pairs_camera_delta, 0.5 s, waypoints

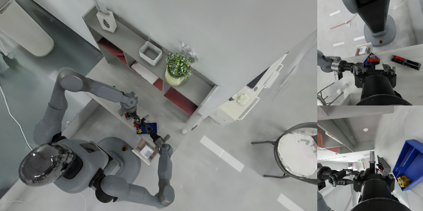R -131 123 1500, -65 -71 26, -6 39 92, 22. L -167 116 1430, 6 51 86, -65 -63 42, 80. Camera 1611, 0 -25 -97

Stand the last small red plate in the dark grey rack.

R: position x=+1 y=-1 z=-1 rotation rx=+0.1 ry=-0.1 rz=+0.2 grip=-22 | L: position x=-6 y=+28 z=+43 rotation rx=-0.1 ry=+0.0 rz=-0.8 grip=+1
